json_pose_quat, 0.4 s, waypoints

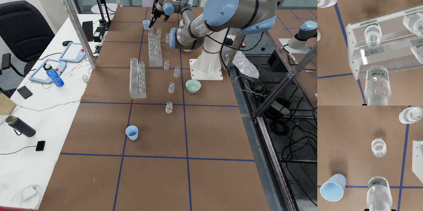R 472 -509 259, 34 -1 -94, 2 100 0, 37. L 484 -313 230, 49 -10 -87, 20 98 0, 37. Camera 367 1110 1000, 2 -58 -82, -100 -3 -1
{"right": {"position": [0.472, -0.509, 0.259], "rotation": [0.174, 0.009, 0.985, -0.004], "gripper": 0.037}, "left": {"position": [0.484, -0.313, 0.230], "rotation": [0.258, 0.096, 0.961, -0.026], "gripper": 0.037}}

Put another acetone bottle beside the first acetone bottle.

{"right": {"position": [0.472, -0.509, 0.258], "rotation": [0.173, 0.009, 0.985, -0.005], "gripper": 0.000}, "left": {"position": [0.484, -0.313, 0.200], "rotation": [0.258, 0.099, 0.961, -0.027], "gripper": 0.000}}
